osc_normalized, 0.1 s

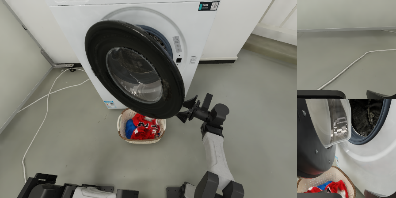R 381 -213 286, 51 86 1, 86 -51 -9, 73. L 22 496 117, 9 97 -24, 100 -9 0, 73. Camera 36 -73 844, 60 3 -80, 1 -100 -3

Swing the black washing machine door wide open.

[0.051, 0.061, -0.006, 0.006, 0.000, 0.038, -0.96, 0.000, 0.000, 0.000, 0.000, 0.000, 0.000, -0.98]
